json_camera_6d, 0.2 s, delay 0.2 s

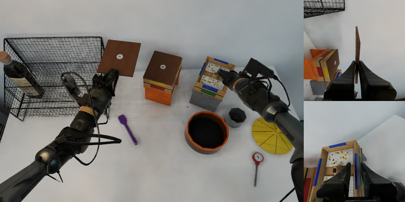R 289 -83 774, 7 -29 96, 85 52 9, 21. L -115 -80 633, 36 -80 48, 0 -51 -86, 6. Camera 792, 0 -50 -87
{"right": {"position": [0.289, -0.083, 0.774], "rotation": [0.520, -0.807, -0.279, 0.852, 0.516, 0.093], "gripper": 0.021}, "left": {"position": [-0.115, -0.080, 0.633], "rotation": [-0.934, -0.309, 0.179, 0.004, -0.511, -0.860], "gripper": 0.006}}

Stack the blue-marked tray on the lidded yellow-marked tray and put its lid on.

{"right": {"position": [0.289, -0.083, 0.775], "rotation": [0.516, -0.811, -0.277, 0.854, 0.513, 0.090], "gripper": 0.000}, "left": {"position": [-0.115, -0.080, 0.633], "rotation": [-0.934, -0.309, 0.178, 0.005, -0.511, -0.860], "gripper": 0.000}}
